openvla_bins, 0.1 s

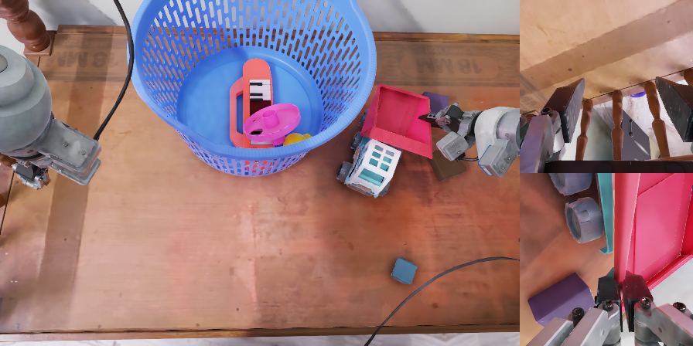R 373 -125 875, -38 -22 90, -71 -55 -44, 4. L -336 -15 637, -29 18 94, -40 87 -29, 59. Camera 865, 5 -35 -93

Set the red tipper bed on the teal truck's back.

128 129 130 128 127 128 0 128 128 128 128 128 128 152
